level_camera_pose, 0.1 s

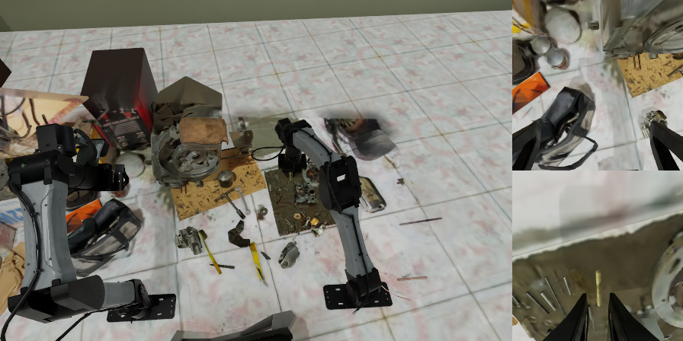R 116 897 597, 1 100 -1, 100 -1 -2, 21. L -419 630 406, -1 89 46, 100 0 2, 98. Camera 929, -2 82 57, 100 2 0
R529724399501600499600499498021 L395658352499589546600500502098

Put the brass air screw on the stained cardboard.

R529727399500600499600500498020
